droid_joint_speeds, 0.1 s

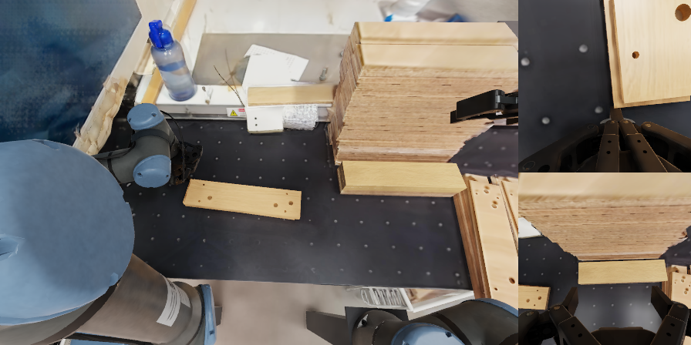R joints -73 -55 -112 -76 81 15, 379 -364 423, 48 -2 -87, -1 -100 1, 88. L joints -74 -100 -129 -42 87 116, 447 282 21, -1 -5 -100, -98 18 0, 0. Camera 78 4 742, 48 4 -87, 5 -100 -1

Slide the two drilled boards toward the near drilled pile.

[-0.16, 0.03, -0.18, 0.20, 0.25, -0.07, 0.46, 0.10, 0.15, -0.19, 0.03, 0.00, -0.04, 1.00]
